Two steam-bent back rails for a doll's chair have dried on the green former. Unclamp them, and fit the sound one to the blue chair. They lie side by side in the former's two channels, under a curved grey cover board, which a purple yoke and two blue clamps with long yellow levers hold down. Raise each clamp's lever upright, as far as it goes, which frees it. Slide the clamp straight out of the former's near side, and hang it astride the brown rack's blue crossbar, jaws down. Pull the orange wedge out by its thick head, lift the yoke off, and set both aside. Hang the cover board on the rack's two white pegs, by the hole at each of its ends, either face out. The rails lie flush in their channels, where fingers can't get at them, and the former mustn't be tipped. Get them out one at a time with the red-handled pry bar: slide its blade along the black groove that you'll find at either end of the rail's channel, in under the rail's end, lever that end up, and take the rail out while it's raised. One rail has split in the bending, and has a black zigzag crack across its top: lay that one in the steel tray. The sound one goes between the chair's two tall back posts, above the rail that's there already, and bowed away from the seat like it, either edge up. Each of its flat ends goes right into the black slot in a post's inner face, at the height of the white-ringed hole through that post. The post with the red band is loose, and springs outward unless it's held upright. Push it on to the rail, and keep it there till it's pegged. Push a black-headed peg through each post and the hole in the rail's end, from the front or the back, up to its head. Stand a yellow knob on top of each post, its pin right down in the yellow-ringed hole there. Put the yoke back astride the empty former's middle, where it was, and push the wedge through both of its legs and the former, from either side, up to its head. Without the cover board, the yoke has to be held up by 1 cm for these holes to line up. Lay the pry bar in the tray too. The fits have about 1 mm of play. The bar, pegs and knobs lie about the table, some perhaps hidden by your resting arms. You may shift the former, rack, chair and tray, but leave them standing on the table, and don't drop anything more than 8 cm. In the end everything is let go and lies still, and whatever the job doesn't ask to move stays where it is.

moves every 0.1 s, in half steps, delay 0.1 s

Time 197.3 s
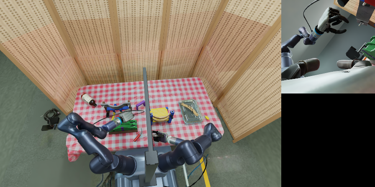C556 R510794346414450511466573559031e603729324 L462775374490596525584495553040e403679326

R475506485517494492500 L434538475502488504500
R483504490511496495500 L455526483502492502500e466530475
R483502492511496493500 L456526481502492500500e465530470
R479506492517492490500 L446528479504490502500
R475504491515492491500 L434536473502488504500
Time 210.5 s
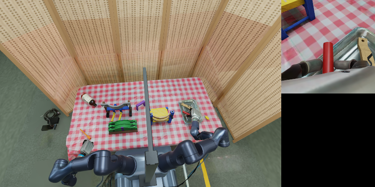C556 R595810400442570542557497582018e611723315 L377815330458587528555500583040e384720278

R521510492498508502490
R521512490498508500490
R517508494
R515508493498504502490
R515508493498506502490
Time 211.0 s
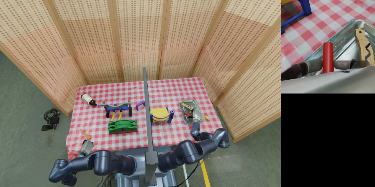C556 R599812398444570544561499579018e611724314 L377815330458587528555500583040e384720278

R515508493
R515508493500504500490
R511504495
R502502496
hold
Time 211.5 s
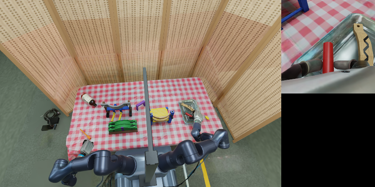C556 R601814397445570545564500577018e611725313 L377815330458587528555500583040e384720278

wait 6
R500514502
R500524502
R498528500
R498522500
R498514500
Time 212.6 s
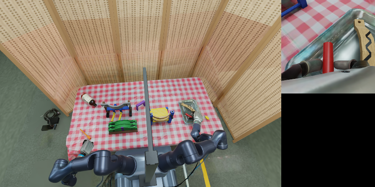C556 R602818397445570546564500577018e610728313 L377815330458587528555500583040e384720278

R498512500
R498514500
R498516500
R498516500
R498512500
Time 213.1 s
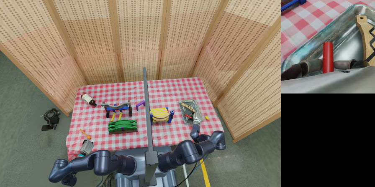C556 R602821397445570546564499577018e608731313 L377815330458587528555500583040e384720278

R498508498498500500517
R498506498498502500517
R498504498498502500514
R498502500500500500505
hold
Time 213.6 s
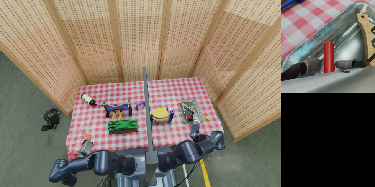C556 R602822397446570546564499577025e608732313 L377815330458587528555500583040e384720278

hold
hold
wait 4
L493514505
L487526509500498500500
L489524509
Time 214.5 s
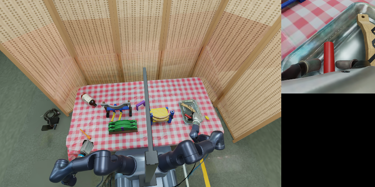C556 R601822397446570546564499577026e608732313 L376817330459587527555500584040e385722278

L493520509
L491516507
L493514507
L495512506
L497506506500498500462
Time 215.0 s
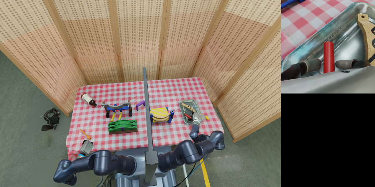C556 R602822397446570546564499577026e608732313 L374822331458587527554500584040e387727278

L498500504500498500462
L500498502500500500483
L498498502502500500483
L498500502502500500483
L498490502
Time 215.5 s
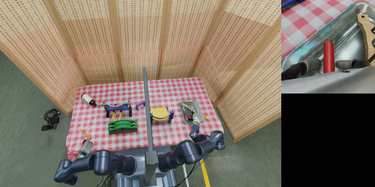C556 R602822397446570546564499577026e608732313 L374822332458587527554499584022e387728278

L500480500
L498484500
L498494502
hold
hold
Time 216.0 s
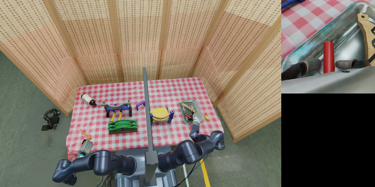C556 R602822397446570546564499577026e608732313 L374820332458587527554499584022e386725279

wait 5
R502478496 L523484510495502491490
R505456494498500502500 L548470523490506483490
R510460499 L538474520491506489490
R527466493498504504500 L537478514491504489490
R538468478495504508500 L549474515487502485490
